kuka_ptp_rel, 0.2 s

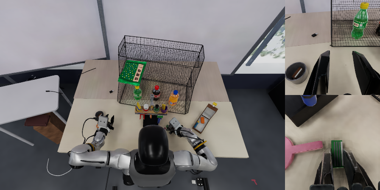R joints -4 -58 14 -26 40 41 20, 260 -137 10, 51 50 -71, 69 -72 -1, 15. L joints -37 117 -89 -36 -82 -47 10, 270 240 160, 95 -20 -24, -21 -98 -1, 30. Camera -150 38 1027, 55 1 -83, 0 -100 -1

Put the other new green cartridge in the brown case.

R: PTP_REL {A1 0.36, A2 -0.11, A3 -0.26, A4 -0.43, A5 0.17, A6 0.06, A7 -0.13}
R: GRIP(0.0)
L: GRIP(30.5)
